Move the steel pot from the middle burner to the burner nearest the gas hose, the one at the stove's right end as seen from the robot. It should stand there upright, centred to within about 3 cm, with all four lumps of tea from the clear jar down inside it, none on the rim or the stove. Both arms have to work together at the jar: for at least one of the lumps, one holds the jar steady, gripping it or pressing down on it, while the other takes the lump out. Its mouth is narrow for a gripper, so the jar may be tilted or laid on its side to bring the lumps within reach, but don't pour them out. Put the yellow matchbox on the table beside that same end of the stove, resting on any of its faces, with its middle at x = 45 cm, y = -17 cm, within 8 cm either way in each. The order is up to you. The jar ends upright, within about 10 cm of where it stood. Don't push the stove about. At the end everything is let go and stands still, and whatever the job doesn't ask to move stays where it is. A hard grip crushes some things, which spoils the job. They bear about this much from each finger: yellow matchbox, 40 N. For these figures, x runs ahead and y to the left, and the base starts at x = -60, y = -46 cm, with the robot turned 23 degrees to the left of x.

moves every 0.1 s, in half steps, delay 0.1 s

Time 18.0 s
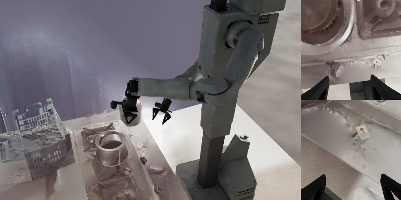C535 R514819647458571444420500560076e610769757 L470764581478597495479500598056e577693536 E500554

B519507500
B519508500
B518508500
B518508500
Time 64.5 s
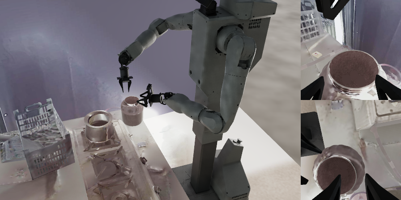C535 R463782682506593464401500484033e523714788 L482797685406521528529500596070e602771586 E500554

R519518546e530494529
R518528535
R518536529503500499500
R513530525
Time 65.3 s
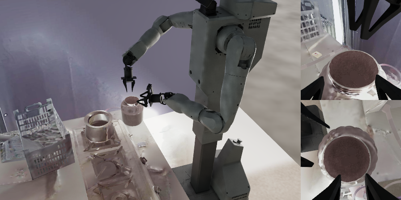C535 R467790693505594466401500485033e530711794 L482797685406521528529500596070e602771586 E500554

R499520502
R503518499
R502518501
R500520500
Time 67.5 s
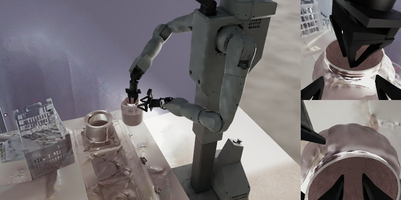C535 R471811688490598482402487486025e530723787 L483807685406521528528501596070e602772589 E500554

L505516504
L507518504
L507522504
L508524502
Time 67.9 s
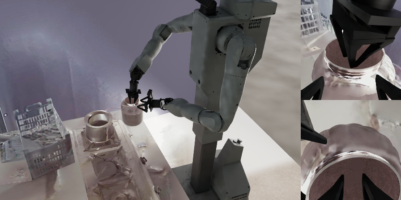C535 R471811688490598482402487486025e530723786 L483808685406519528528500596070e602772589 E500554

L507522504
L508520502
L508520502
L506520502
L508520502
L508520502
L506518500
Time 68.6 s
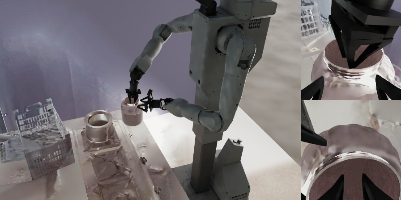C535 R471812688490598482402487486025e530723786 L483808686406518528528500596070e602772590 E500554

L506516500
L506516502
L506514502
L506514502
L506514502
L504514501
R496506499 L504514499
R494512498 L504514499
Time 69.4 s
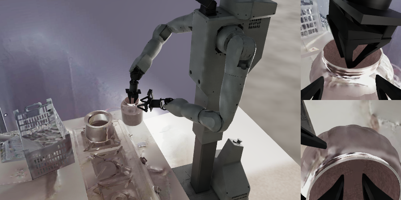C535 R471812688490598482402487486025e530724786 L483808687406518528529500596070e602772590 E500554

R496512499 L504512499
R496512499 L506514500
R494512498 L504514499
R494510498 L504514499
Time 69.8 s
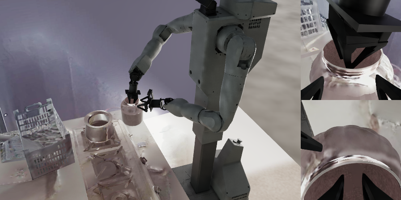C535 R470813688490598482402487486025e530724786 L483808687406518528529500596070e602772590 E500554

R499506497 L506514500
L504514499
L504514499
L504512499
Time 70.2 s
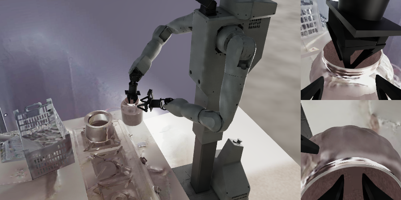C535 R470814688490598482402488486025e529725785 L483808687406518528529500596070e602772590 E500554

L506512500
L504514499
L504514499
R498510499 L504514499
R496516499 L504514499
R497520497 L506512502
R499518496498502499500 L504512499
R501516496499506497500 L504514499
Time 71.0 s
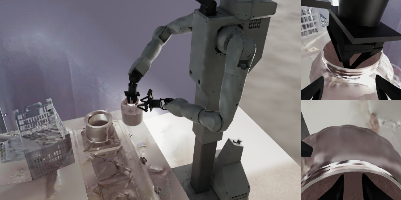C535 R469817688490598482402487486025e529726784 L483808687406518528529500596070e602772590 E500554

R506516500497506495500 L504514499
R507516498497508495500 L506512500
R506518500497508495500 L506514500
R508518501499502497500 L504514499
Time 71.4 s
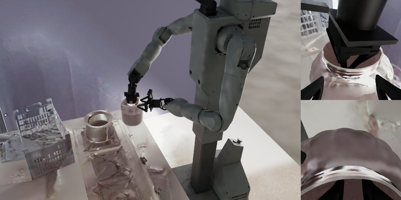C535 R468818687491598480401489491025e530727783 L483808687406518528529500596070e602772590 E500554

R508520502 L504514499
R507522504503490505500 L506512500
R506524506505482510500 L506514500
R500500500500500500500 L504514499 B500500500
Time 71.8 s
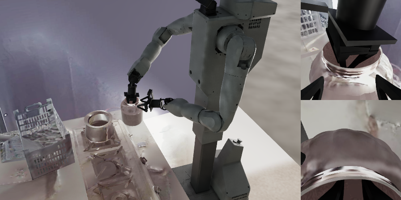C535 R468818687490597480401487489024e530728783 L483808687406518528529500596070e602772591 E500554

R500500500500500500500 L504512499
R504504501 L504512499
R501504503 L504512499
R504504501 L504512499
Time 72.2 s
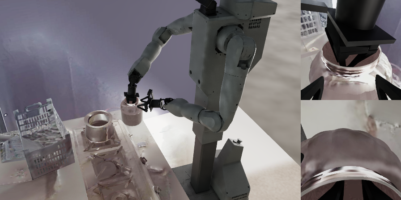C535 R468818687489597480402486488024e530727783 L483808687406518528529500596070e602772591 E500554

R502504501 L504512499
R510512508504504499500 L504512499
R515518513507506498500 L504512499
R518520516508506496500 L504512499
R522522516506504494500 L504512499
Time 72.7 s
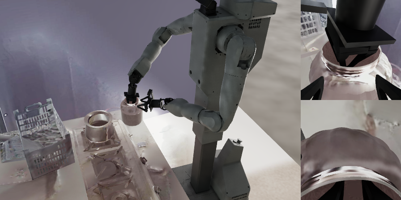C535 R467818687487597482402485489024e530727783 L483808687406519528529500596070e602772591 E500554

R523526518508506494500 L504512499
R527530519509506492500 L503512497
R529532520509506492500 L503512497
R529532520507504492500 L503510497
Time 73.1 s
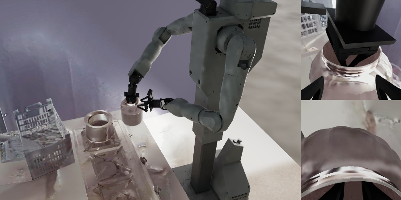C535 R467818688487598484402485491024e529728783 L483808687406519528529500596070e602772591 E500554

R529532520509494490500 L503510497
R531532521511486491500 L503510497
R533532521512480489500 L503510497
R529530520512480489500 L501510496
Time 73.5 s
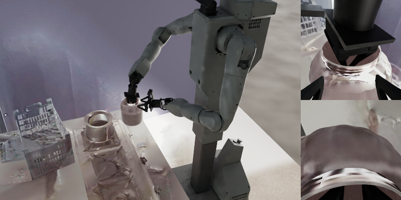C535 R468818688488598487402486485024e528727782 L483808687406519529529500596070e602772591 E500554

R528530518508494490500 L502510494
R525528514501510490500 L500510494
R525528514499518491500 L500510494
R527528513498518493500 L500510494
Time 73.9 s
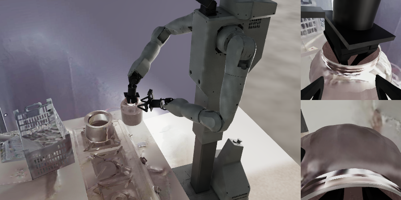C535 R468818689490599488402488482024e527726782 L483808687406519528529500596070e602772591 E500554

R527530513500510494500 L500510494
R532530513503504492500 L500510494
R530530512504500493500 L502510494
R530530512504500493500 L502510494
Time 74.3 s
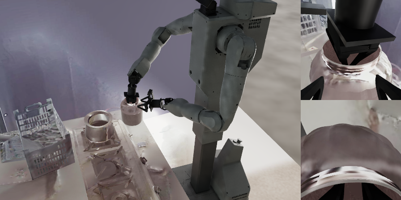C535 R468818689489598487402487488024e528727782 L483808687406519528529500596070e602772591 E500554

R530530512504500493500 L500508494
R530530512503502492500 L499508496
R530530512503502492500 L499510496
R530530512504500493500 L500510494
R530530512504494495500 L502510494
R530530512503488497500 L502510494
R530530512505484497500 L502510494
R530530512503482499500 L499510496
R529530514504498493500 L500510494
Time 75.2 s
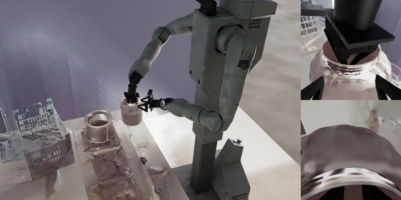C535 R468818688487598486403485481024e528726782 L483808687406519528529500596070e602772591 E500554

R531530514506512487500 L500508494
R532530519507522485500 L500508494
R530530518508524484500 L499508496
R529530514506508489500 L499508496
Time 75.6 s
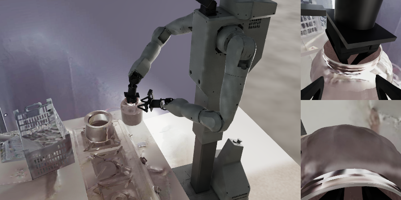C535 R468818689489599488402487487023e528727782 L483809687406519528529500596070e602772591 E500554

R528528511503494492500 L501508496
R527528509502484494500 L499506496
R528528509499482496500 L499506496
R528528511502490494500 L497506495
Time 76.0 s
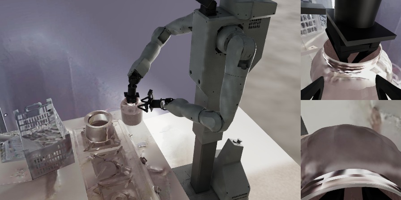C535 R468818689490599488402488485023e527727782 L483809687406519528529500596070e603772591 E500554

R527528513502496494500 L497504495
R527528513504498495500 L497504495
R527528513504498495500 L497504495
R528530511504498495500 L497506495
R528528511502498494500 L497504495
R527528513503498492500 L497504495
R527530513504498493500 L497504495
R528528511504498495500 L497504495
R527528513504498495500 L497506495
R525528513502506494500 L497504495
R526528511500512494500 L497504495
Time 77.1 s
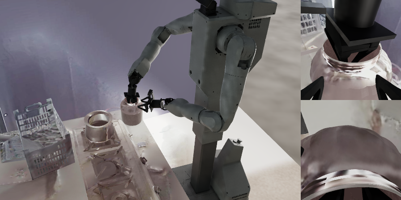C535 R468818689490599487402488482023e527726782 L484809687406519528529500596070e603772591 E500554

R527530513499516496500 L497504495
R527530513501518496500 L497504495
R531530514506502494500 L497504495
R534532513509486490500 L497504495
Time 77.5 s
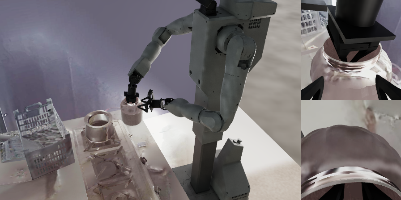C535 R467818689486598486402485491024e529727783 L484809687406519529529500596070e603772591 E500554

R534530513510478489500 L497504495
R531530514510478489500 L496504494
R529528514506494489500 L496502494
R527528513501510490500 L494502494
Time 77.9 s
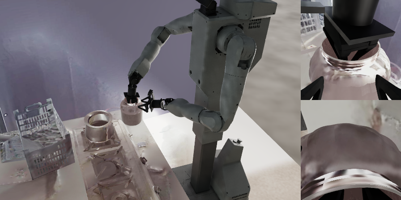C535 R468818689489599489403487479024e526726782 L484809687406520529529499596070e603772591 E500554

R500500500500500500500 L494502492
R500500500500500500500 L496502494 B500500500
R504504501 L496502494
R504504501 L496502494
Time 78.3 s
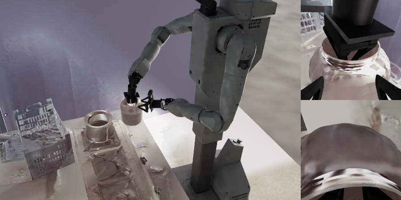C535 R468818689489599489403487480024e526726782 L484809687406520529529499596070e603772591 E500554

R502504501 L496502494
R502504501 L496502494
R502504501499506497500 L496502494
R502506501497510495500 L496502494
R504508499498510493500 L496502494
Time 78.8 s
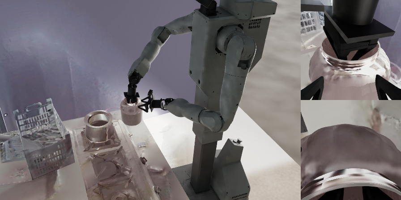C535 R468818689490599488402488482024e527726782 L484809687406520529529499596070e603772591 E500554

R501508496498510493500 L496502494
R501508496499502497500 L496502494
R499510497501492503500 L496502494
R498510499502486507500 L496502494
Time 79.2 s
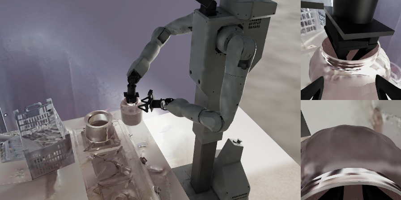C535 R468818689493599488401491486025e527727782 L484809687406520529529499596070e603772591 E500554

R498512499502484507500 L496500494
R502514501501496503500 L496498494
R504514501501506498500 L494488498503500505500
R506516502499510496500 L494486500503500505500
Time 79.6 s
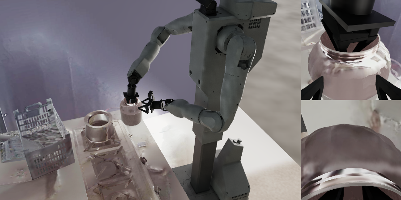C535 R467818688490599488403488480024e526726781 L484812687407522529530500596070e603772590 E500554

R506518502501512496500 L495488503
R505518504501508496500 L496490505
R507518504 L497494503
R506516506 L499496502
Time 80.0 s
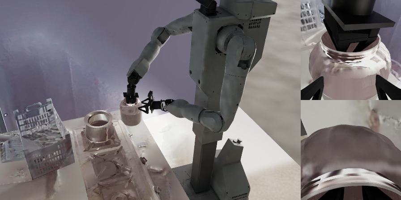C535 R467818688491599488402489485024e526727781 L484812686407521528529500596070e603772590 E500554

R506516506
R506516506
R506516506
R506516506
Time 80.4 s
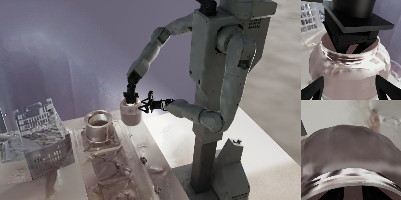C535 R467818688491599488402489485024e526727781 L484811686406521528529500596070e603772590 E500554

R506516506
R506502506 L497478501
R506490506 L495454503
R504484506500492500500 L484460505
R503482503499484502500 L472482503
R501486504497474503500 L477506499
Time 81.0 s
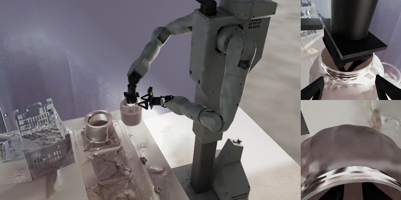C535 R469817688492599488402489482024e526726782 L483804688406520529529500596070e602772590 E500554

R497486503496468505500 L488518498
R495484503496466505500 L499522502
R491484503497466508500 L504524501
R487486502498480506500 L504518501
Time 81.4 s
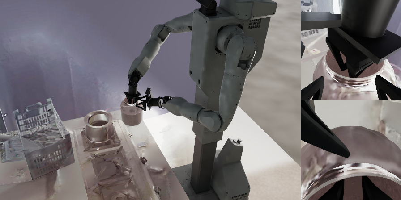C535 R470816688493598483411486457025e526722784 L480806686406520528529501596070e601772590 E500554

R489490501499490504500 L504516501
R492492497497492501500 L503518503
R494494498497492501500 L504520501e509506511
R493496502 L504524501e509506511
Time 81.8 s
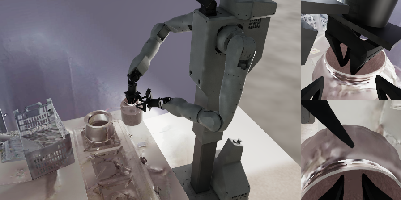C535 R470815688493598481414485452025e525721785 L480807686406519528529500596070e601772591 E500554

R493496502 L508530501
R493496502 L507530498
R494496500 L508528496
R494496500 L507526498
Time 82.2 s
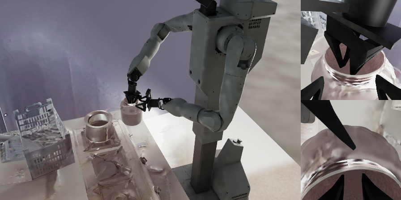C535 R470815688493598481414485451025e525721785 L480807687406517528529500596070e601772592 E500554

R494498498 L507526498
L506524500
L507524498
L507524498
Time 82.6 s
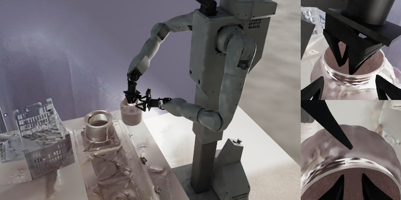C535 R469814688493598481414485451025e525720785 L480807687406517528529499596070e601772592 E500554

L507522498
L507522498
R499506502501510498500 L507522498
R497510503501520498500 L507522498
R499512502501516498500 L507522498
R503510499 L507522498
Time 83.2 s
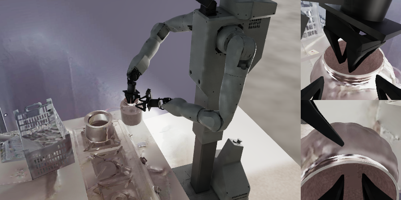C535 R467813689491598482411484457025e525720785 L480807687406517528529499596070e601772592 E500554

R509510499 L507522498
R508510501 L505522497
R506508500 L507522498
R504508499 L507522498
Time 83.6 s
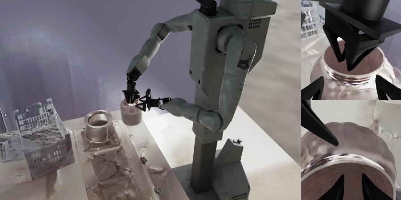C535 R467813689491598482410484459025e525721785 L480807687406517528529499596070e601772592 E500554

R503506499 L507522498
L507520498
L507520498
L507520498
R502508501 L507520498
R502514501 L507520498
R502516501 L505522497
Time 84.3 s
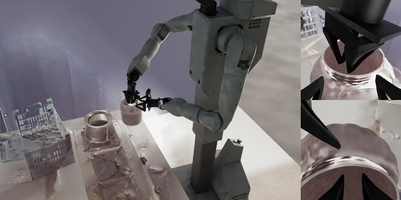C535 R468814688491598482410485459025e525721785 L480807687406517528529499596070e601772592 E500554

R503510499 L507520498
R501504498 L507520498
L506520496
L505520497
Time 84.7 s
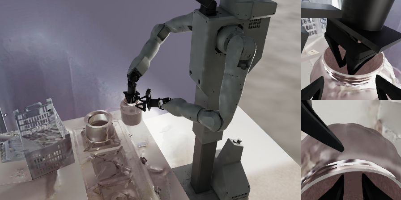C535 R468816689492598482410485459025e526722784 L480807687406517528529499596070e601772593 E500554

L507520498
L507522498
L507520498
L505520497
R501510498 L507520498
R499516496 L507520498
R501518498499504497500 L507520498
R506518500497506495500 L507520498
R508516503500508494500 L507520498
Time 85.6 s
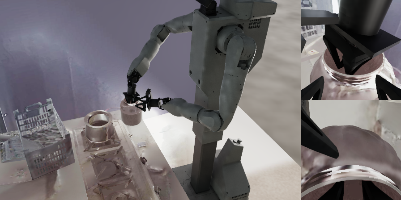C535 R468817688492598481409485460025e526723784 L480807687406517528529499596070e601772593 E500554

R506518502500508494500 L507520498
R506518502499504497500 L507520498
R506520502 L508520496
R506520502501490504500 L507520498
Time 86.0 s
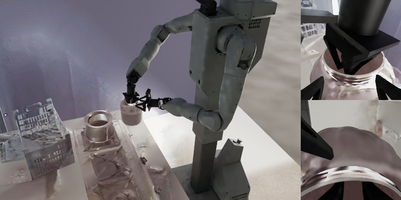C535 R468818688494598481407487464025e526724783 L480807687406517528529499596070e601772593 E500554

R507522504501482509500 L505520497
R506524506503482509500 L507520498
R506524508504488508500 L508520496
R506524513506502502500 L506520496
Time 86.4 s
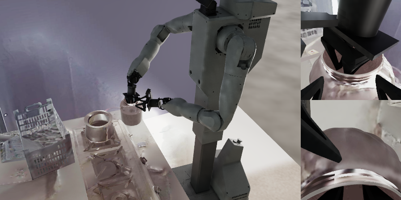C535 R468818687492598481412484456025e526723783 L480807687406517529529500596070e601772593 E500554

R508526515509514497500 L505518497
R511528518510518495500 L508520496
R513528519511516493500 L506520496
R515528518510504495500 L506518496
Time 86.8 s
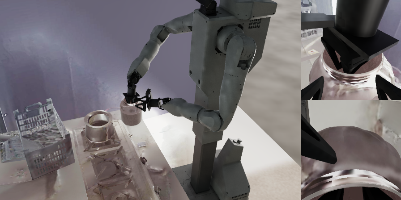C535 R468818688491598484409486461024e525724783 L480807687406517529529500596070e601772593 E500554

R515528518508492496500 L505518497
R516528516508486496500 L505518497
R517528518508484496500 L506518496
R518528516506490496500 L506518496
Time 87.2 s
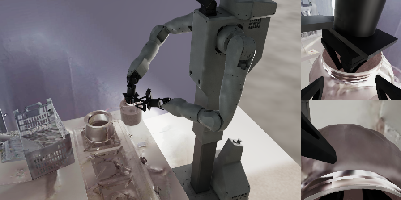C535 R467819688492599487411487457024e524724782 L480807688406517529529500596070e601772593 E500554

R518528514504496495500 L506518496
R518526516 L506518496
R518526514 L505516497
R518526514 L506516496
R518526514 L506516496
R518526516 L506516496
R518526516 L506516496
R518526516503506497500 L506516496
R518526516501514498500 L506516496
R518526516499518497500 L506516496
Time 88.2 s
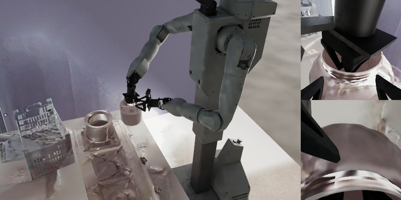C535 R467819688492599487411487456024e524723782 L480807688406518529529500596070e601772593 E500554

R520526517499518496500 L506516496
R522526518506502496500 L505516497
R523528518510486495500 L505516497
R523526518512478496500 L505516497
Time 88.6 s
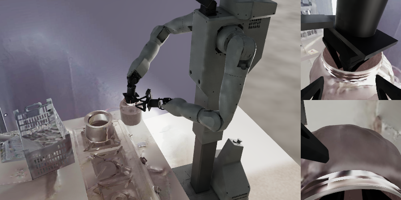C535 R467819688490598486409485462023e525724782 L480807687406518529529500596070e601772593 E500554

R525526519513478494500 L506514496
R524524516509494492500 L505514497
R523524514503510492500 L504514495
R523524512499516491500 L504514495
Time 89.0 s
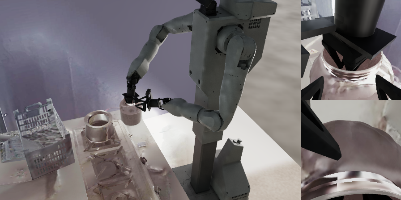C535 R467819689490599489413486453023e523723781 L480808688406518529529500596070e601772593 E500554

R524524510499516491500 L503514497
R524524510501510492500 L503514497
R526524511502504494500 L503514497
R526524511502502494500 L503514497
